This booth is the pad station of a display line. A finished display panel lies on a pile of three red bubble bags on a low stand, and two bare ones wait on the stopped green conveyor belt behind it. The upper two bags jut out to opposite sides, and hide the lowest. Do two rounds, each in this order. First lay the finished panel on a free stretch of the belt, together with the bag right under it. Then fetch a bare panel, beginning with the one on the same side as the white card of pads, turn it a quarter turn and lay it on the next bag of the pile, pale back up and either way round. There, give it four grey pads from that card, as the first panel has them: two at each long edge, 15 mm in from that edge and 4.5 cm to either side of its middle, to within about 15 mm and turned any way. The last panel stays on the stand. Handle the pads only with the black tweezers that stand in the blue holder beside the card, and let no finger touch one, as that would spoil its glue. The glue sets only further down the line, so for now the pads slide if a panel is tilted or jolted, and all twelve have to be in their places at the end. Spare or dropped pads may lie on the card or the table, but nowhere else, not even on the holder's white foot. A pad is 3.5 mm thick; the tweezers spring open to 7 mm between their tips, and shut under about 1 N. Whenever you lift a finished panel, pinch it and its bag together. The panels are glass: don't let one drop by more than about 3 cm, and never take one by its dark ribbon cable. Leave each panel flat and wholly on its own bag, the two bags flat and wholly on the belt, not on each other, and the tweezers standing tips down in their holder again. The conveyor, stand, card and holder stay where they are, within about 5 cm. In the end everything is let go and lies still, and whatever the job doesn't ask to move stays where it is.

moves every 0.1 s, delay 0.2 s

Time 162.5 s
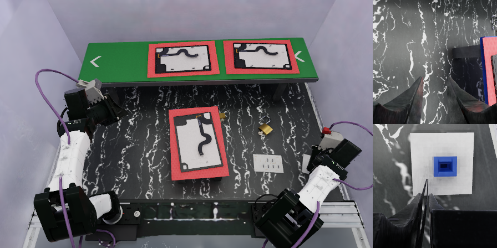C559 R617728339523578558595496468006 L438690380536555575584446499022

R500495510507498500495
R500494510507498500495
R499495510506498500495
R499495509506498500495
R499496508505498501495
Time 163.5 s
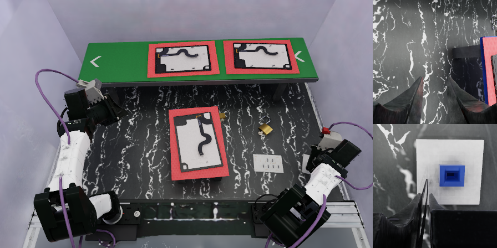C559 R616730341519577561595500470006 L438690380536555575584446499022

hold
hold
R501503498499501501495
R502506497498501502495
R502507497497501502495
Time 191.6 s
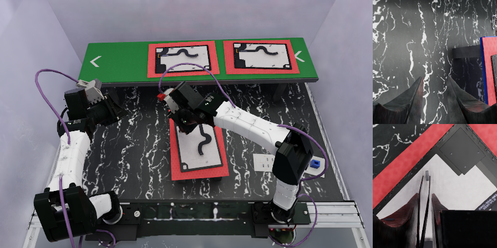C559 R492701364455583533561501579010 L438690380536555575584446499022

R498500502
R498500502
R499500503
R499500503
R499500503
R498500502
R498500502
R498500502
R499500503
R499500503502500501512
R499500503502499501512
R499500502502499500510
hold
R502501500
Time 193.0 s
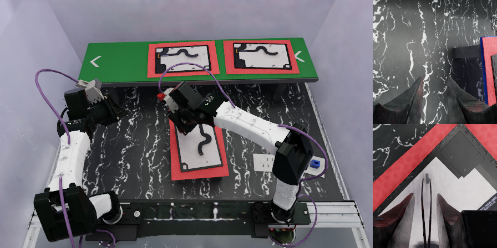C559 R491701364454582534561501579021 L438690380536555575584446499022

R502501500
R502501500
R502501500
R502501500
R502501500
R502501500
R502501500
R502501500
R502501500
R502501500
R502501500500500499488
R502501500500500500488
R502501500500500500490
R502501500
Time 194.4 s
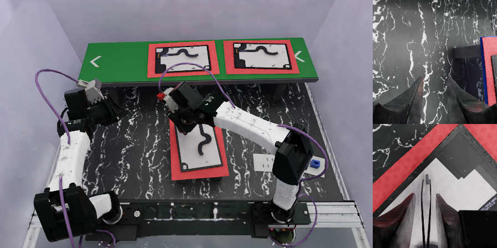C559 R491701365454582534561501579015 L438690380536555575584446499022

R502501500
R502501500
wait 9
R501501499500499499513
R501501499501499499513
R501501500501499499511
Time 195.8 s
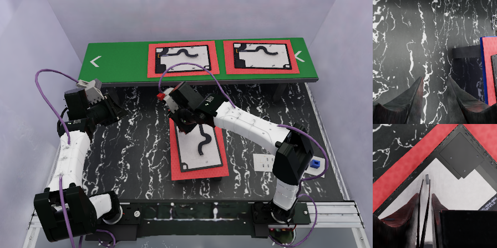C559 R491701365454582534561501579011 L438690380536555575584446499022

R502501500
R502501500
R502501500
R502501500
R502501500
R502501500
R502501500
R502501500
R502501500
R502501500
R502501500
R502501500
R502501500500500499486
R502501500500500499486
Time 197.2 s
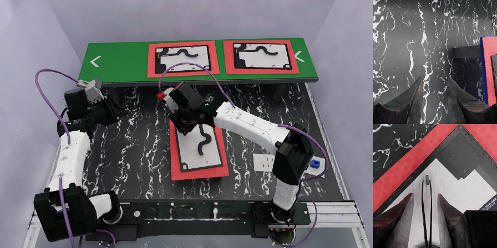C559 R491701365454582534561501579023 L438690380536555575584446499022

R502501500500500499490
R502501500
R502501500
R502501500
R502501500
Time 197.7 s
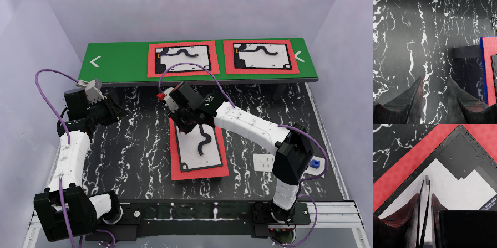C559 R491701365454582534561501579010 L438690380536555575584446499022

R502501500
R502501500
R502501500
R502501499
R502501499
R502501499
R502501500
R502501500
R502497499500500500500
R502493499501500501500
R504483498503500503500
R505474496504500505500
R508457494507500509500
R511439493510500512500
R528432488511506515500
R539426487514512518500
R557436484513519518500
R566445485512525517500
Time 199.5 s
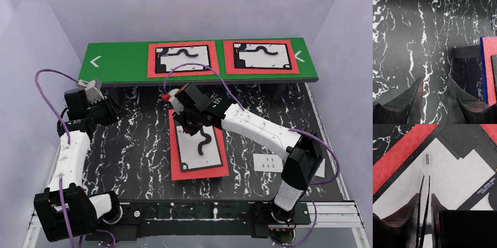C559 R498697360454581535561501579010 L438690380536555575584446499022

R572457487510529516500
R574466487509531515500
R574469487508531514500
R575470486508532514500
R576475486508532513500
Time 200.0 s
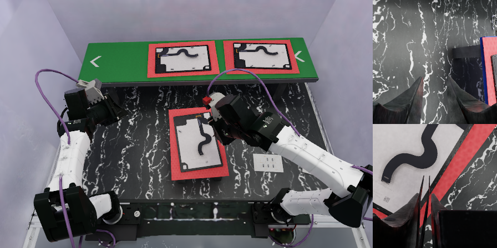C559 R522689351458576551577500563010 L438690380536555575584446499022

R577483485507532512500
R569505490506529509500
R560523495506526507500
R544543502505521505500
R533548509506517505500
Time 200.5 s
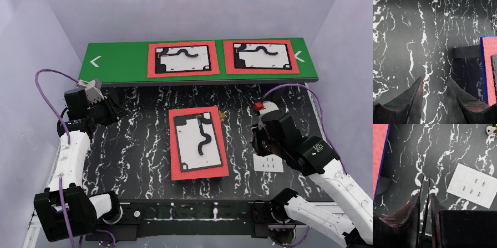C559 R556690342478572566596504527010 L438690380536555575584446499022

R521547517509513505500
R516541524513510505500
R509529526512506504500
R505520527509504503500
R498506526506501502500
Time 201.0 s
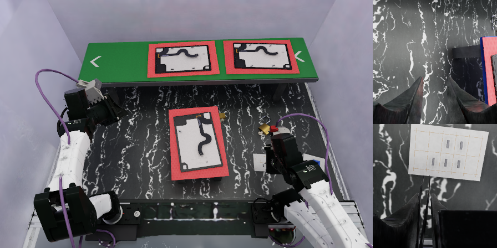C559 R573722337498580560600501502010 L438690380536555575584446499022

R494502525503499501500
R492495523504498501500
R492491524506499502500
R493488521508499503500
R494488516507499503500
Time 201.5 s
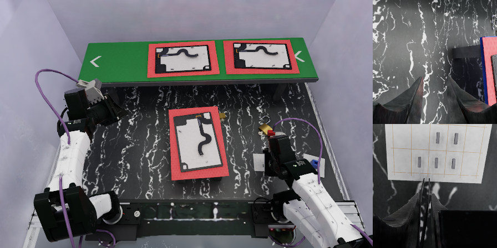C559 R576733337503586552600498499010 L438690380536555575584446499022

R495488513506499503500
R494488511506499503500
R494488511506499503500
R494488511506499503500
R495489511506499503500
R495489511506499503500
R495489511506500502500
R496489511505500502500
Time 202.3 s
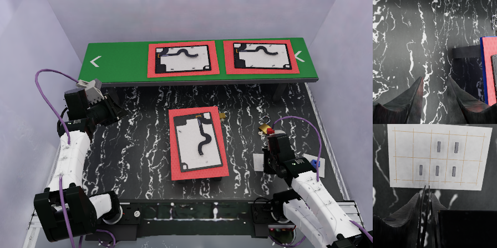C559 R575733339503585553600498499009 L438690380536555575584446499022

R497490510505500502500
R498491509505501501500
R499493507504501500500
R501497503
R502498502
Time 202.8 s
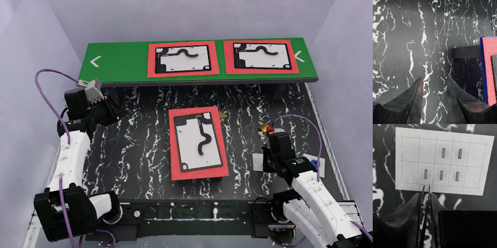C559 R574731341500583555600500500009 L438690380536555575584446499022

R502499501
R502500500
hold
hold
hold
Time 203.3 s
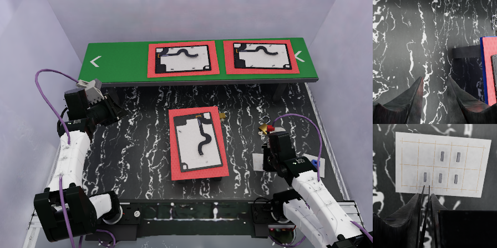C559 R574730342501583556600500499009 L438690380536555575584446499022

hold
hold
R499501502
R498502505500499501500
R497502508
R497502508
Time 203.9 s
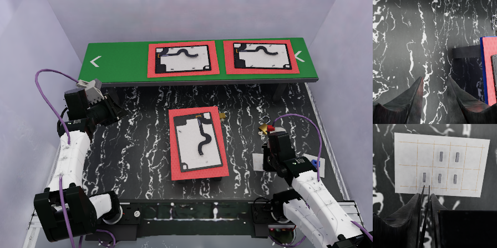C559 R574730342501582557600499499009 L438690380536555575584446499022

R497502505
R498500504
R498499502
hold
hold
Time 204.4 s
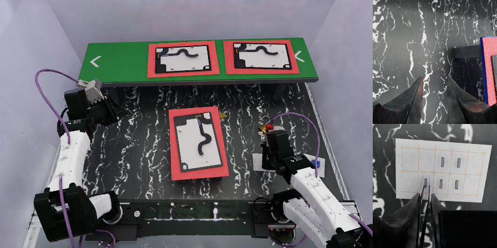C559 R574731344501583556600499499009 L438690380536555575584446499022

hold
hold
hold
hold
hold
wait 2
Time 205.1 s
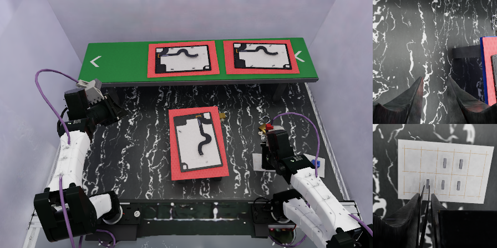C559 R573731344500582557600500499009 L438690380536555575584446499022

hold
R501500500
R502500500
hold
hold
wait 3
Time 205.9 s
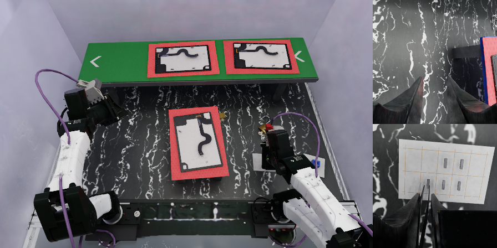C559 R573731344500583556600500500009 L438690380536555575584446499022

hold
hold
hold
hold
R501501500
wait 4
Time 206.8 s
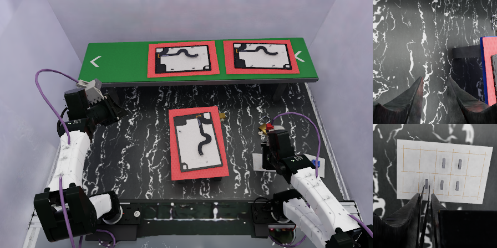C559 R574731344500583556600500500009 L438690380536555575584446499022

R499503500499500499500
R499505500498500499500
R499506501497500499500
R500507501497501499500
R500505501
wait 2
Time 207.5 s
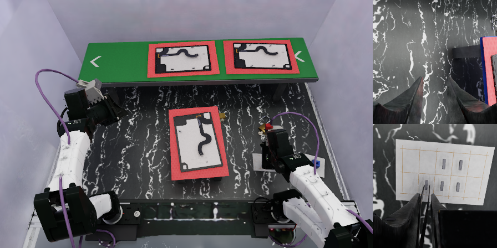C559 R574732344500584555600500500009 L438690380536555575584446499022

R500502498
R500502498
R500502498
R500502498
R501502498
R501502498
R501502498
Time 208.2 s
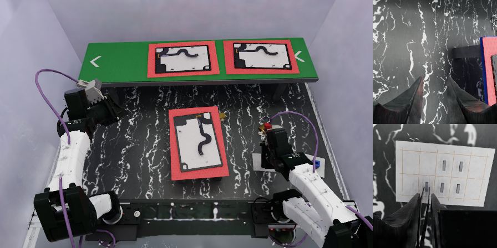C559 R573732345501584554600499500009 L438690380536555575584446499022

R501502498
R501502498
R501502498
R501502498499500500491
R501502498499500500491
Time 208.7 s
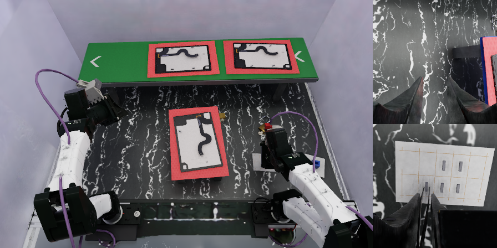C559 R574732345501584554600499499009 L438690380536555575584446499022

R501502498499500500493
R501502498499500500493
R501501498499500500493
R500501498
R500501498
R500498499501499500493
R500494501503500501493
R499483504510500502493
R497473508515499504493
R491453504518496506493
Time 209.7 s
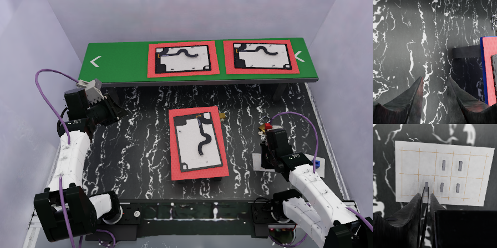C559 R574732345501583555600500499008 L438690380536555575584446499022

R487438498516493506493
R481425489513489507493
R476413486512486507493
R474412481510485507493
R475418477507485507493
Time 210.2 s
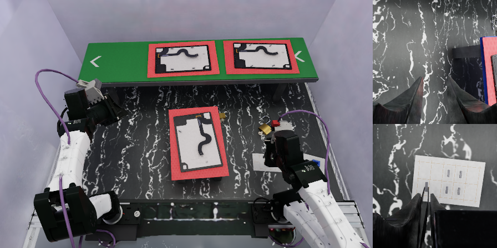C559 R570713346493569572600506505008 L438690380536555575584446499022

R467424476505483506493
R461429479505481505493
R443451486504476502493
R433471496503475499493
R426488504504475497493
